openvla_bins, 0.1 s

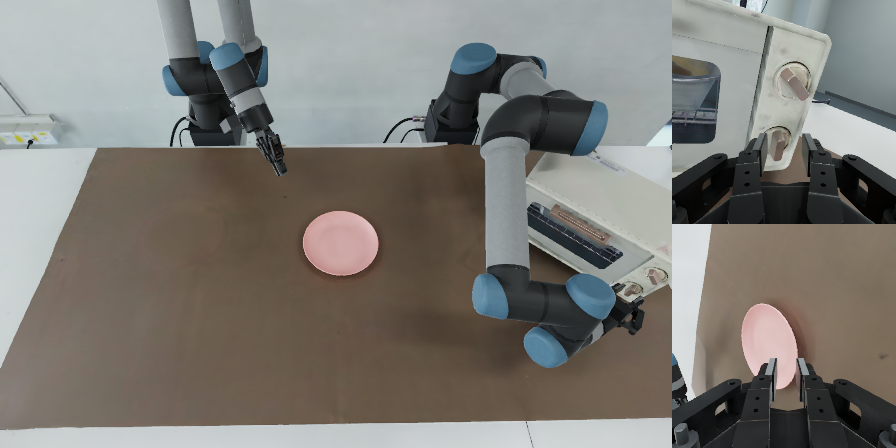R -141 -141 976, 40 88 27, -43 -8 90, 18. L 647 159 860, 87 -27 41, 49 58 -65, 32. Camera 890, 2 -56 -83

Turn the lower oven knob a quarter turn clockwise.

128 128 128 128 128 128 54 128 128 128 128 128 128 96
